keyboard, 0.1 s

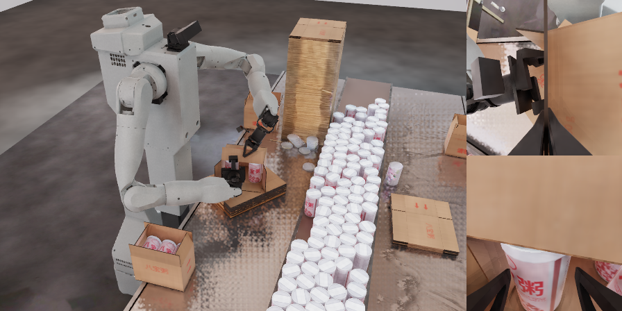R -4 1214 1658, -7 21 98, 100 0 7, 69. L 55 1124 1650, -56 78 -27, 16 43 89, 3. Camera 1353, 0 56 83, 100 0 0

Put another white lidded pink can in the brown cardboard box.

R> d4 r5 s21 e1 x1 L> x3
